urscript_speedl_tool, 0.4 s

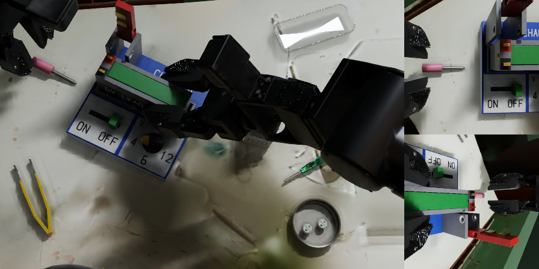R -1 785 315, -72 61 33, 42 0 91, 40. L -190 801 385, 15 99 -6, -42 1 -91, 28. Camera 857, 8 95 31, 100 -8 0

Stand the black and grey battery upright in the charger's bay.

speedl(in_tool([0.008, 0.004, 0.001, 0.00, 0.02, 0.00]), a=5) # right
rq_move(170) # right
speedl(in_tool([0.000, 0.000, 0.000, 0.00, 0.00, 0.00]), a=5) # left
rq_move(169) # left
